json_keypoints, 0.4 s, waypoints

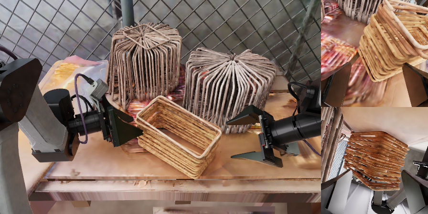R 306 -172 83, 23 69 -69, -95 -1 -32, 86. L 369 94 70, 42 -91 -7, -85 -41 33, 87. Camera -84 0 559, 73 3 -68, 2 -100 -2
{"right": {"points": [278.5, -254.1, 166.1, 356.1, -171.5, 100.2, 256.2, -172.2, 66.1]}, "left": {"points": [319.5, 203.0, 77.7, 324.0, 72.1, 87.6, 414.6, 116.1, 52.0]}}

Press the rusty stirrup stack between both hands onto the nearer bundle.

{"right": {"points": [275.8, -250.5, 167.3, 352.8, -167.4, 101.0, 251.7, -168.9, 67.3]}, "left": {"points": [288.3, 203.4, 88.7, 291.9, 72.5, 99.1, 383.7, 116.1, 65.5]}}
